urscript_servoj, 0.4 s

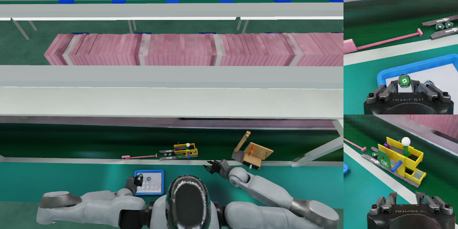R joints 22 0 -88 140 75 -29 12, 345 -169 186, 51 44 -74, 65 -76 0, 38. L joints 54 5 51 -134 -74 -9 -36, 287 294 56, 63 -13 -76, -21 -98 -1, 25. Camera -81 37 1383, 57 3 -82, 2 -100 -2
servoj([0.3763, -0.0067, -1.5325, 2.4430, 1.3155, -0.5092, 0.2179]) # right
rq_move(161) # right
servoj([0.9492, 0.0911, 0.8897, -2.3375, -1.2876, -0.1535, -0.6245]) # left
rq_move(191) # left

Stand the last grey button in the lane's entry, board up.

rq_move(159) # right
servoj([0.8446, -0.0197, 0.7750, -2.3655, -1.4119, 0.0404, -0.7129]) # left
rq_move(201) # left
